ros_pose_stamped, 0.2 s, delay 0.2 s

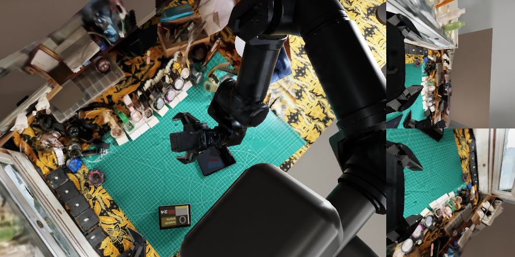R 327 -69 102, 56 41 -72, 75 -62 23, 107. L 248 224 276, 94 -17 -28, -17 -98 1, 107. Camera 176 6 1048, 14 -14 -98, -72 -70 0
right_pose: {position: {x: 0.3274, y: -0.0685, z: 0.1016}, orientation: {x: -0.821, y: -0.430, z: -0.371, w: 0.057}}
right_gripper: {position: 0.1066}
left_pose: {position: {x: 0.2478, y: 0.2236, z: 0.2761}, orientation: {x: 0.798, y: -0.067, z: 0.596, w: 0.056}}
left_gripper: {position: 0.1066}

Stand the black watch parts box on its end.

right_pose: {position: {x: 0.2210, y: 0.0187, z: 0.0748}, orientation: {x: -0.847, y: -0.414, z: -0.316, w: 0.105}}
